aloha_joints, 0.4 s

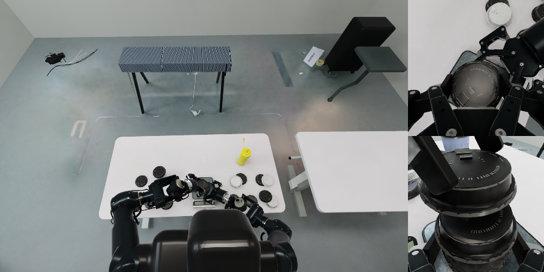R joints 18 -11 32 70 26 4 -13, 344 -9 64, 45 78 -44, 87 -50 0, 83. L joints -55 15 -14 -91 -74 44 -15, 350 4 149, 28 -49 -82, -87 -50 0, 70. Camera 56 4 1252, 49 -1 -87, -2 -100 1
[-0.961, 0.254, -0.244, -1.594, -1.289, 0.770, -0.270, 0.80, 0.318, -0.196, 0.565, 1.220, 0.454, 0.064, -0.233, 0.95]

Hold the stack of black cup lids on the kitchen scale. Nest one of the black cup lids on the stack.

[-1.021, 0.193, -0.115, -1.514, -1.348, 0.655, -0.289, 0.72, 0.318, -0.196, 0.565, 1.220, 0.454, 0.064, -0.233, 0.90]
